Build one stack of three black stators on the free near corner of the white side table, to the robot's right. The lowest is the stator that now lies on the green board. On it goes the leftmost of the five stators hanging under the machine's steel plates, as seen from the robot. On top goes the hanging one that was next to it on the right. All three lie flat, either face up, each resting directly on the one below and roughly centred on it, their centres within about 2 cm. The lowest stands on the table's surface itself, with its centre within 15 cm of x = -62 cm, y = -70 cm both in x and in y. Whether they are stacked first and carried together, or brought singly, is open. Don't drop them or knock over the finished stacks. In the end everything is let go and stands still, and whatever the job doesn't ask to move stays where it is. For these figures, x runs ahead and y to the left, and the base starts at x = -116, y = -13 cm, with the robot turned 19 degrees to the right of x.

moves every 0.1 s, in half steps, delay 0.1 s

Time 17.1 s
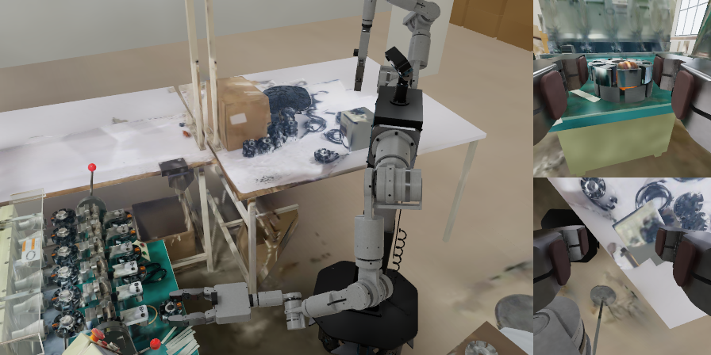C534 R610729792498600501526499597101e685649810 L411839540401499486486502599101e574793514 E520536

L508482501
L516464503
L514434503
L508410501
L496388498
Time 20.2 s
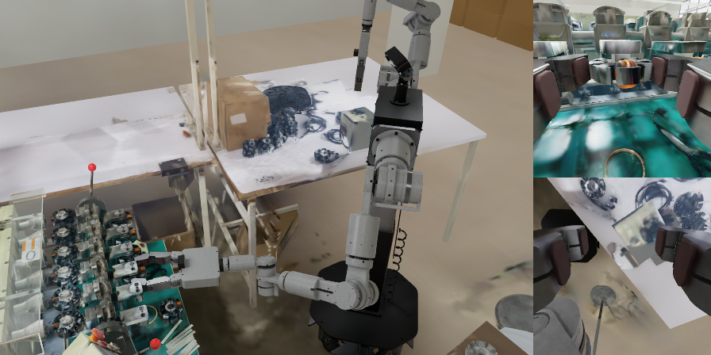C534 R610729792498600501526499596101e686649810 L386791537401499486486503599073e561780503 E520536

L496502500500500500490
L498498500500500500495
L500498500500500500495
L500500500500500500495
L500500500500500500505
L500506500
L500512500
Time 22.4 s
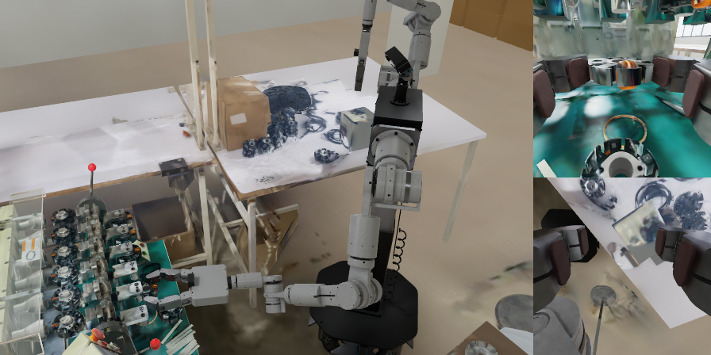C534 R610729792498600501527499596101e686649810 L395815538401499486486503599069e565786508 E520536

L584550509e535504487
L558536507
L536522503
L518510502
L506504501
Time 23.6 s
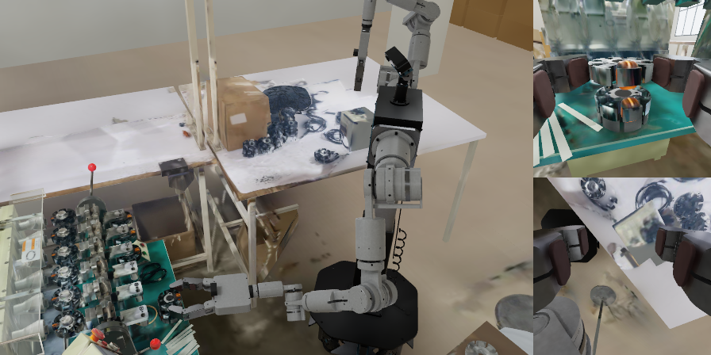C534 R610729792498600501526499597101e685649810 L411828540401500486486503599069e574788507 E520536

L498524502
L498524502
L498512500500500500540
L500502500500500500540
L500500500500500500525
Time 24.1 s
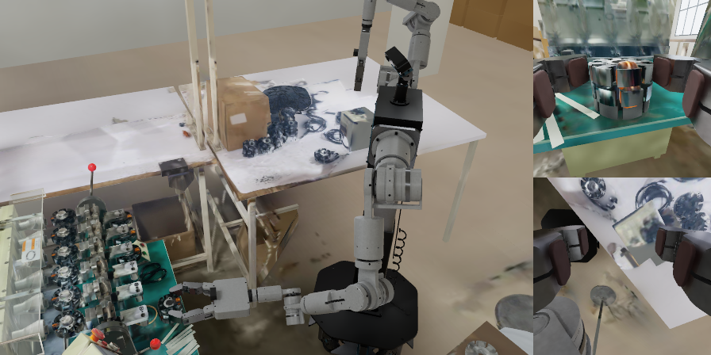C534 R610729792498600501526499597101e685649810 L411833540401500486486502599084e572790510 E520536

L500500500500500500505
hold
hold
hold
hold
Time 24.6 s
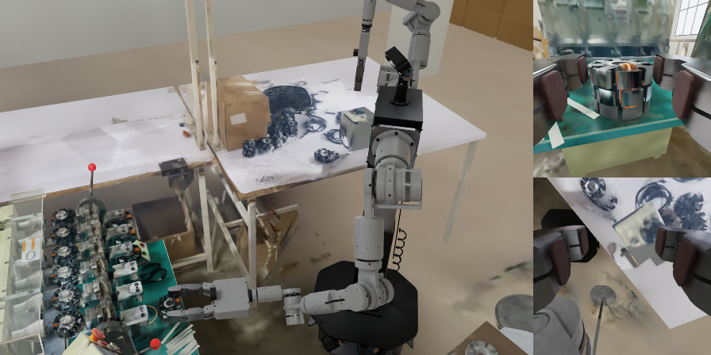C534 R610729792498600501526499597101e685649810 L411833540401500486486502599101e572790510 E520536

hold
hold
hold
hold
hold
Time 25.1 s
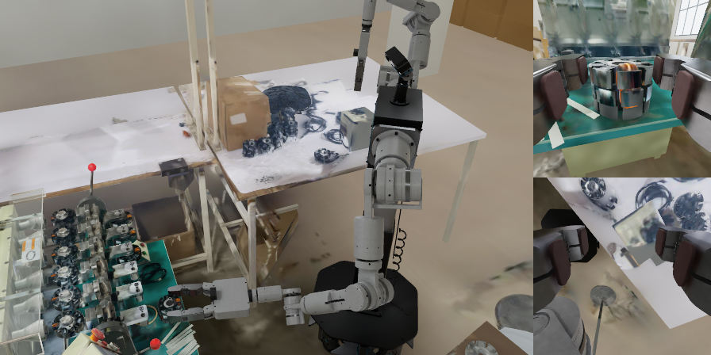C534 R610729792498600501526499597101e685649810 L411833540401500486486502599101e572790510 E520536

hold
hold
hold
hold
L512512505
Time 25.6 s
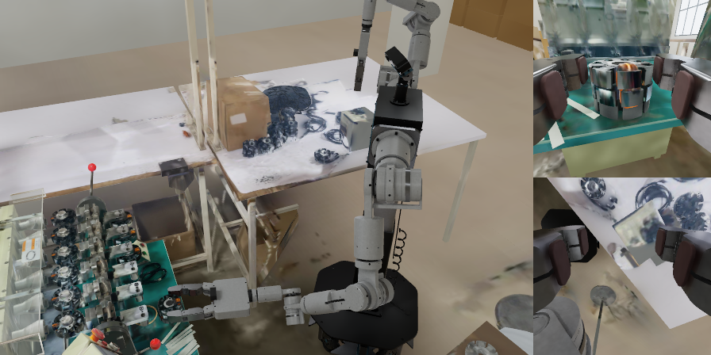C534 R610729792498600501526499597101e685649810 L411833540401500486486502599101e572790510 E520536

L523524508
L515538507500500496500
L504548504501500492500
L490532499
L482514496
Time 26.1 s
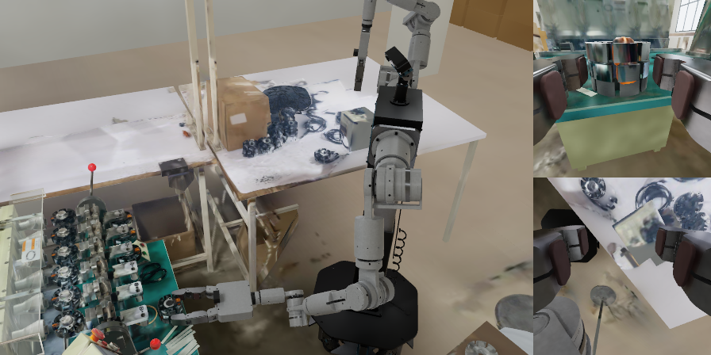C534 R610729792498600501526499597101e685649810 L413841541401502486486503599101e572791512 E520536

L484504499500500498488
L492500501500500498490
L494500499500500500493
L490498499500500500489
L490496497500500500481
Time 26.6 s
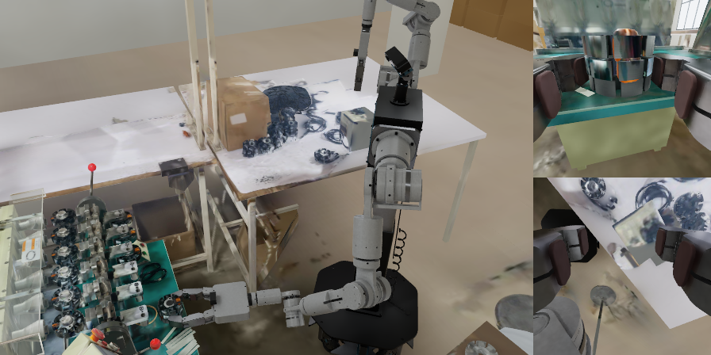C534 R610729792498600501526499597101e685649810 L410842541401503486486503599076e570791513 E520536

L492492499500500500482
L496480500502500500493
L498470500502500500495
L500460502500500500495
L500448498500500500495
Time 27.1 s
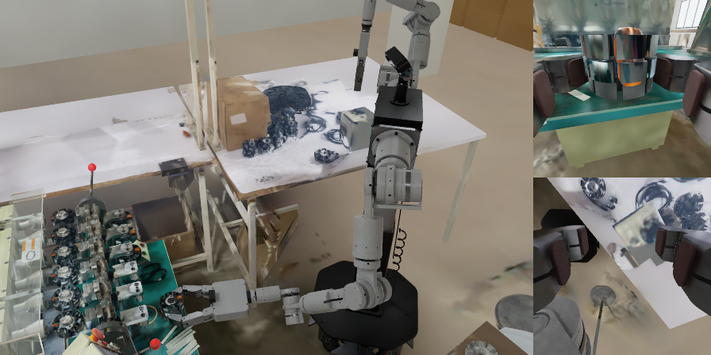C534 R610729792498600501526499597101e685649810 L409839542401505486486502599069e571790511 E520536

L500458498500500500505
L500472498e493488483
L500486500e491490491
L500494500
hold
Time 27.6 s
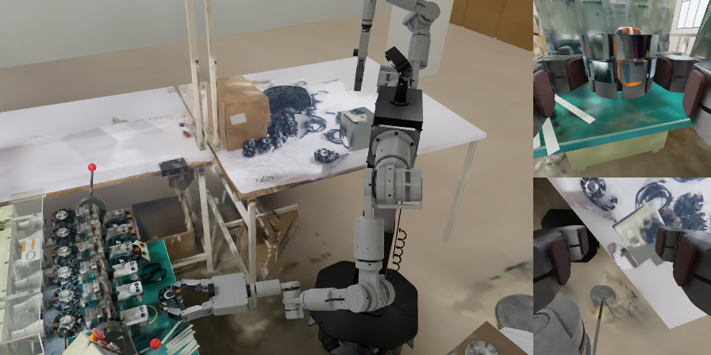C534 R610729792498600501526499597101e685649810 L409832541401505486486502599069e571788507 E520536

hold
L505496516500502500500
L511494533500504502500
L521492558500508502500
L529490575500512500500
L539488600502514498500
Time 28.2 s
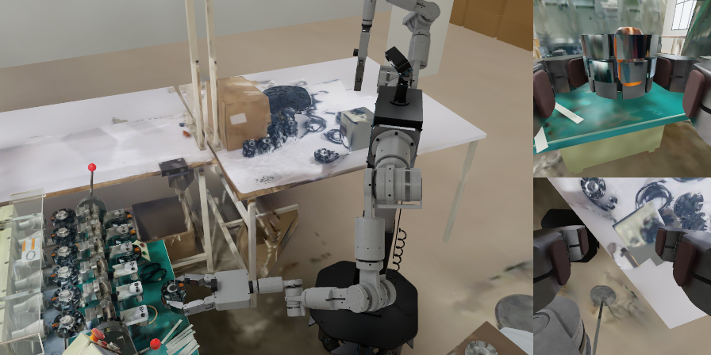C534 R610729792498600501526499597101e685649810 L412830550401504490490503599069e572788508 E520536

L546486615500516500500
L547484625502518500500e497504506
L549486627500518500500e491502505
L548482629500520500500
L548482629502520500500
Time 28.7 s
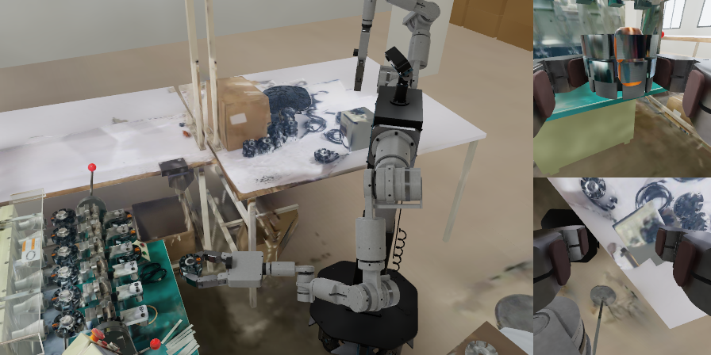C534 R610729792498600501526499597101e685649810 L425827581400504506506503600069e573790510 E520536

L547482627502518500500
L549484627500518500500
L549482627500518500500e490512525
L548482629502520500500e489512529
L546480629502520500500
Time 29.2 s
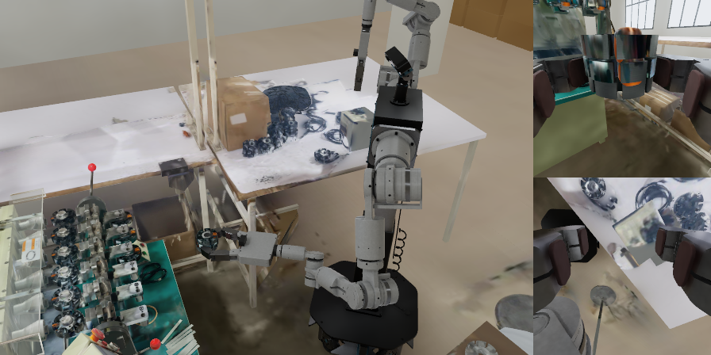C534 R610729792498600501526499597101e685649810 L437822615403504523524503597069e573794516 E520536

L549482627500518500500
L548482629500518500500
L546482629502520500500
L548480629502520500500
L549480627500518500500e521526556
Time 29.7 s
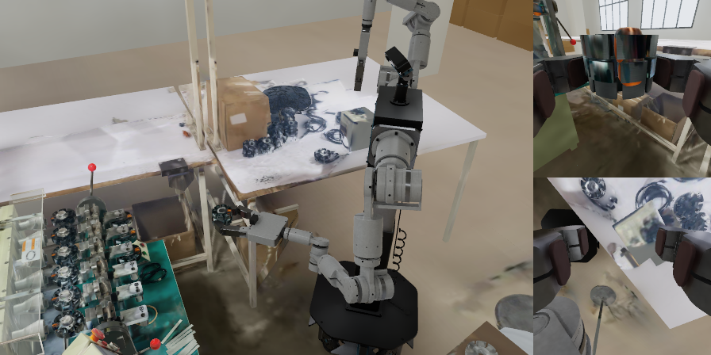C534 R610729792498600501526499597101e685649810 L450818648409504540541503591069e572798526 E520536

L546480629502518500500e529526561
L547482629502518498500
L547482625500518500500
L549480627502520500500
L547480629502520500500e514514570
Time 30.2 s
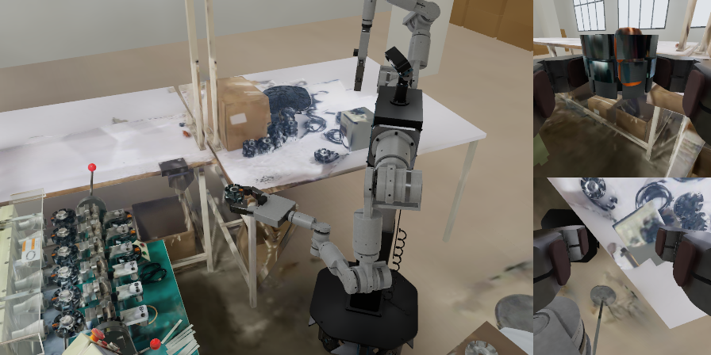C534 R610729792498600501526499597101e685649810 L462814681417504555555503583069e573803541 E520536

L546478629500518500500e521514576
L549480627500516500500
L547480627502518500500
L543480618502518500500
L538482608500514500500e512500569
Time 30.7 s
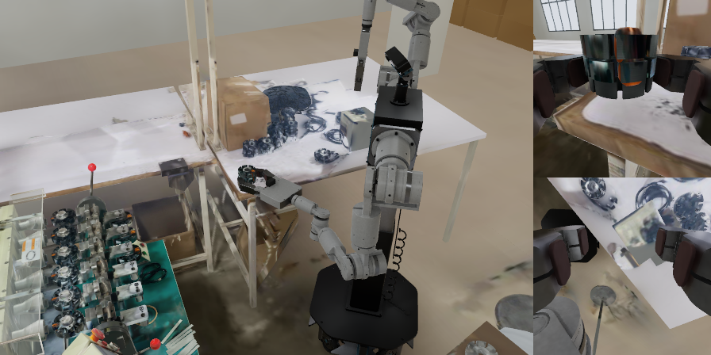C534 R610729792498600501526499597101e685649810 L475810715427504569569504572069e573804558 E520536

L527498579500510500500e521500558
L519516554502508498500
L508536527
L501546508e493496509
L500538502e505500508
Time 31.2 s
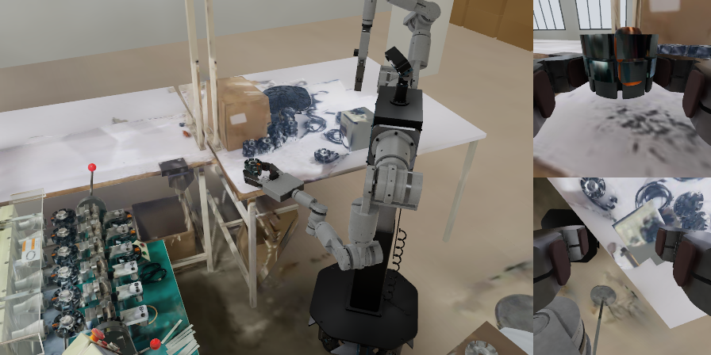C534 R610729792498600501526499596101e686649810 L481814731433504574574503567069e572803568 E520536

L500528500
L500520500
L502518502
L500510500e509502507
Le512502505
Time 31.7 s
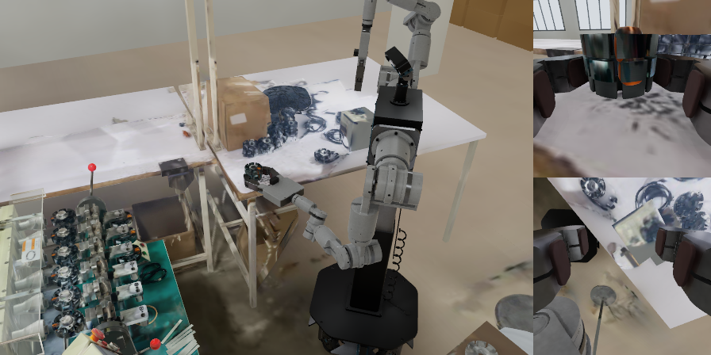C534 R610729792498600501526499596101e686649810 L481819731433503574574503567069e571803569 E520536

hold
hold
hold
L500500502500500500540
L500500500500500500540
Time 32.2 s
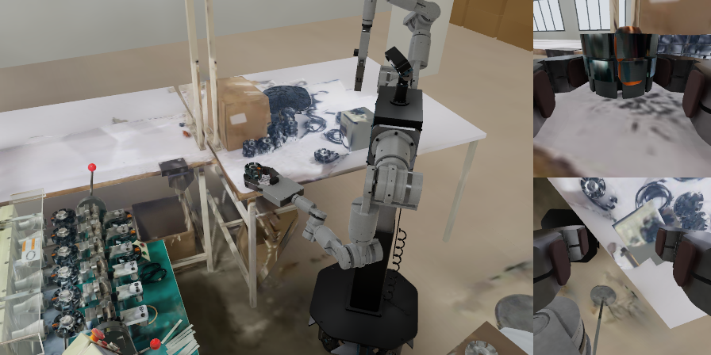C534 R610729792498600501526499596101e686649810 L481819731433503574575503567070e573803570 E520536

L502500500500500500525
L500500500500500500505e518502506
L511500487e529508491
L523498472
L535494463
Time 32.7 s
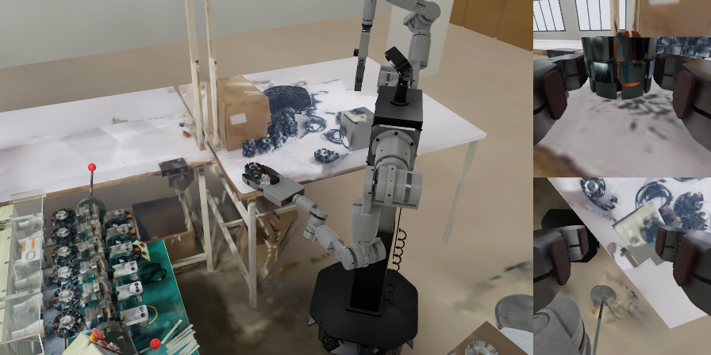C534 R610729792498600501526499596101e686649810 L482818729433503574574503567101e577804568 E520536

L540496455
L547486450
L551480444
L540484455
L529490468
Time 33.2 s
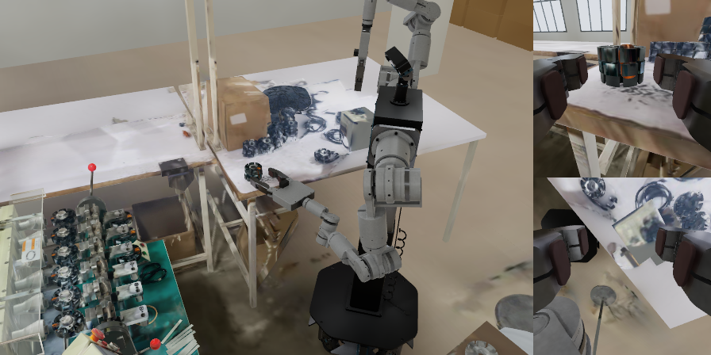C534 R610729792498600501526499596101e686649810 L493814717433503574574503567101e588807557 E520536

L515494485
L505498494e518500500
Le514500503
hold
hold
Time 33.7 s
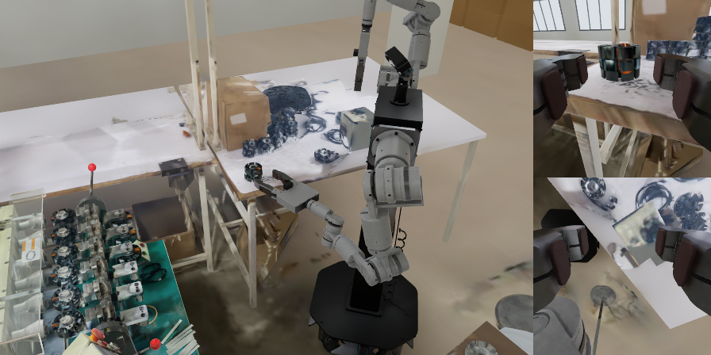C534 R610729792498600501526499596101e685649810 L496814714433504574575503567101e593807553 E520536

hold
hold
hold
hold
hold
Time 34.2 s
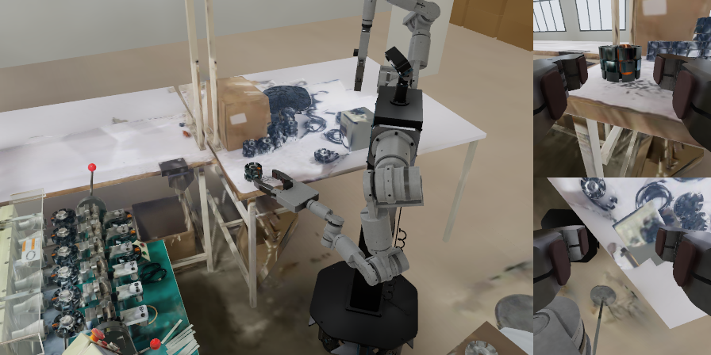C534 R610729792498600501526499596101e685649810 L496814714433503574574503567101e593807554 E520536

hold
hold
hold
hold
hold
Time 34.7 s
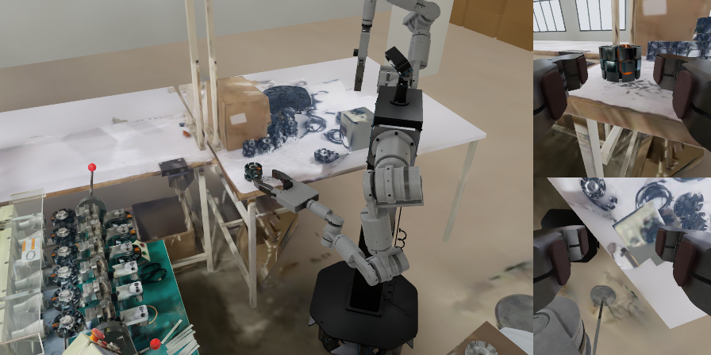C534 R610729792498600501526499596101e685649810 L496814714433503574574503567101e593807554 E520536

hold
hold
hold
hold
hold
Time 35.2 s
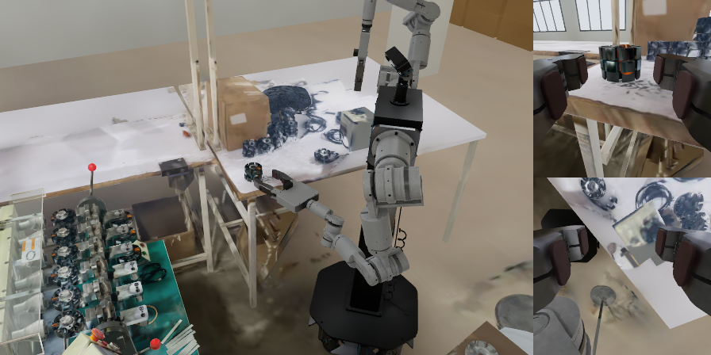C534 R610729792498600501526499596101e685649810 L496814714433503574574503567101e593807554 E520536

done
